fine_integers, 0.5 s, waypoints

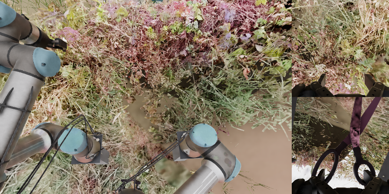R -169 68 505, 98 -9 16, 13 95 -27, 88. L 378 378 1091, 47 2 -88, -2 100 2, 88. Camera -190 -21 1624, 49 -3 -87, -5 -100 1
-16891,6806,50543,-1316,14112,-3032,8760,37768,37814,109133,-187,26574,280,8753

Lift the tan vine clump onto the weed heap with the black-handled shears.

-18045,6913,46761,-1318,14103,-3042,8740,37769,37814,109133,-188,26574,280,8759
